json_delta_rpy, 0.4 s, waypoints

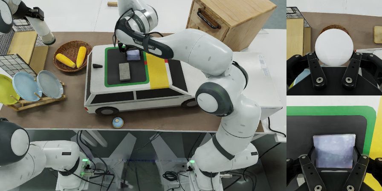R 520 30 247, 0 0 -100, 11 -99 0, 71. L 557 472 450, 57 3 -82, 5 -100 0, 62. Camera -130 -46 979, 48 2 -88, 1 -100 -2

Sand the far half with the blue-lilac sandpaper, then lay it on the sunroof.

{"right": {"position": {"x": -1.3, "y": -0.3, "z": 5.1}, "rotation": {"roll": -0.1, "pitch": 0.4, "yaw": 0.2}, "grip": 1.00}, "left": {"position": {"x": -4.4, "y": -26.9, "z": -0.2}, "rotation": {"roll": -0.1, "pitch": -0.1, "yaw": 0.8}, "grip": 0.25}}
